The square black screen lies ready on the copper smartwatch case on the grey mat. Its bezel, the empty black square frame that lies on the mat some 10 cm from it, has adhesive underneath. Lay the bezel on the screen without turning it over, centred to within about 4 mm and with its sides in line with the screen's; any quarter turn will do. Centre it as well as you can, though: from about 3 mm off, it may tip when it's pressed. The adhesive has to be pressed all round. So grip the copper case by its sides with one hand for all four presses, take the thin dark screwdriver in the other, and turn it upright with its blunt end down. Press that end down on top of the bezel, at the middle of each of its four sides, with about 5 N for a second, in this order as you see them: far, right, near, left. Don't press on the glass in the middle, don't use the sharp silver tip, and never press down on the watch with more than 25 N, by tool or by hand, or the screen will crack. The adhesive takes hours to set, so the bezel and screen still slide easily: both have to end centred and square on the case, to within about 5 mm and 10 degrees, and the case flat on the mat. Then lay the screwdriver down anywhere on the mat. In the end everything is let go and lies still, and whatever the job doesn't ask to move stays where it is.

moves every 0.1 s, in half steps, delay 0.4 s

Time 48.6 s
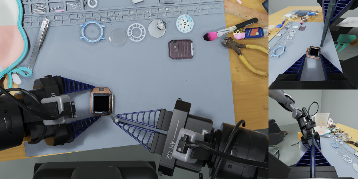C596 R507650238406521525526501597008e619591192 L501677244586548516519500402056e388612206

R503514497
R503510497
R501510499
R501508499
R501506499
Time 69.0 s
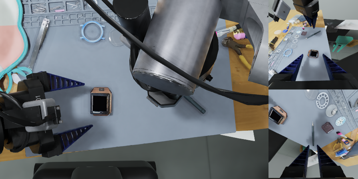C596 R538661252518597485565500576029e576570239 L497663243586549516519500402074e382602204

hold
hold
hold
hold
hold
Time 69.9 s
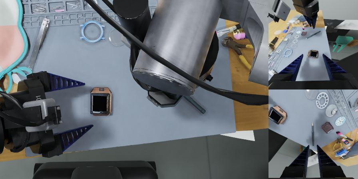C596 R538661252518597485565500576029e576570239 L497663243586549516519500402074e382602205

done
